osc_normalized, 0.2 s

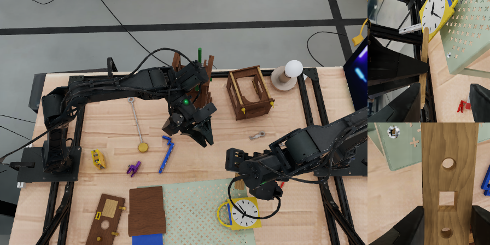R -73 -136 216, 16 41 -90, 10 90 42, 28. L -6 -38 250, -74 -53 -42, 12 51 -85, 30. Camera -287 1 1009, 41 3 -91, -1 -100 -4

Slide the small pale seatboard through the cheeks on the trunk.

[-0.018, 0.125, 0.024, 0.027, -0.054, 0.148, 1.00, 0.001, -0.001, -0.002, -0.002, 0.001, 0.005, 0.23]
